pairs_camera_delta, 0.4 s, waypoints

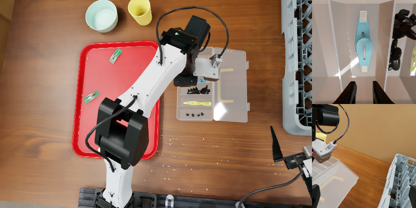R 320 47 617, -28 -92 26, 88 -36 -32, 94. L 99 -85 838, 18 20 96, -4 98 -20, 19. Camera 869, -18 -19 -96

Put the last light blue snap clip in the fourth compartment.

R: position x=+0 y=+0 z=+0 | L: position x=-15 y=-9 z=-47 rotation rx=+5.0 ry=+2.6 rz=-0.9 grip=-1
